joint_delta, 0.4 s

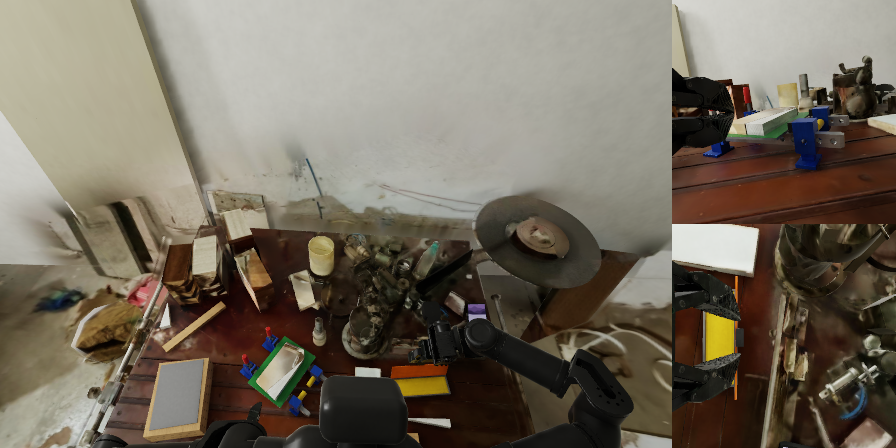R joints -96 -70 103 -125 -151 38 -67, 360 -223 112, 20 3 -98, 13 -99 -1, 43. L joints 37 82 -67 -149 -33 74 69, 190 276 100, 98 -13 -17, -15 15 -98, 0. Camera -92 34 1226, 68 4 -74, 7 -100 1

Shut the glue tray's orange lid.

R510505505506514494511501
